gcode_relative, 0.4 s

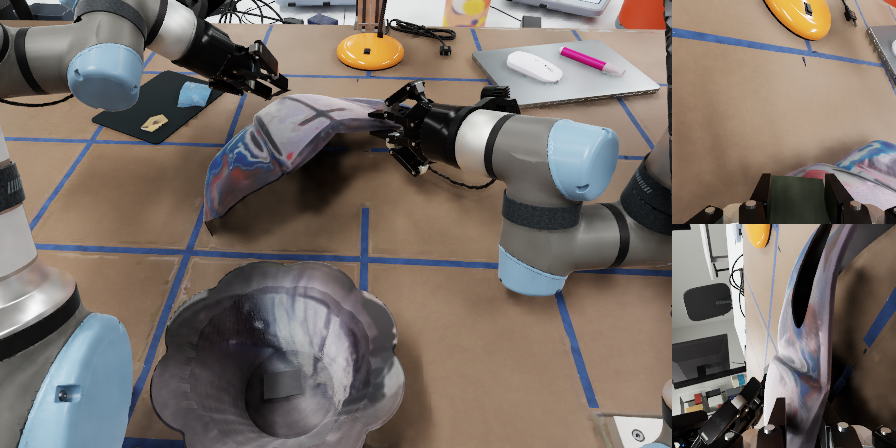R 507 -14 87, 67 66 -34, -33 -15 -93, 22. L 622 161 72, 36 -65 -66, -28 -76 59, 38. Camera -68 11 481, 68 5 -73, 6 -100 -1

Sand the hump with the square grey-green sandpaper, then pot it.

T1 G91 G1 X0.0 Y0.0 Z0.0 A0.0 B0.0 C0.0 S0.3
T2 G91 G1 X-1.6 Y-1.0 Z-2.7 A0.0 B0.0 C0.0 S0.3
